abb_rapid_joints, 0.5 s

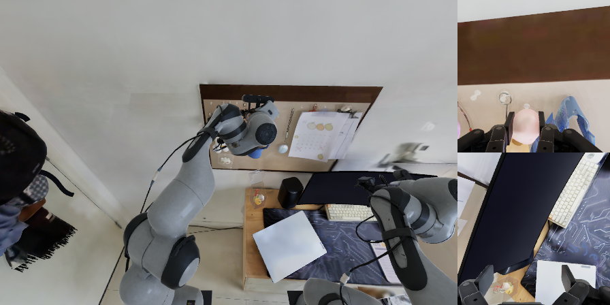R joints -17 -50 -15 -144 4 120 34, 356 -494 449, 49 1 -87, -79 -42 -45, 89. L joints -2 4 -32 -86 57 138 -56, 684 -17 671, 93 4 -36, 0 -99 -10, 35. Camera -63 75 1153, 70 1 -71, 0 -100 -2
T_ROB_R: MoveAbsJ [-17.0,-50.5,-14.7,-143.6,4.2,119.7,34.1], vmax, fine, tool0;
T_ROB_R: g_MoveTo 89.5;
T_ROB_L: MoveAbsJ [-2.4,3.9,-31.6,-86.1,57.4,137.6,-56.5], vmax, fine, tool0;
T_ROB_L: g_MoveTo 34.6;

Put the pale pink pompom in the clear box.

T_ROB_R: g_MoveTo 89.6;
T_ROB_L: MoveAbsJ [-2.0,0.3,-31.7,-89.1,55.2,137.6,-56.1], vmax, fine, tool0;
T_ROB_L: g_MoveTo 0.0;
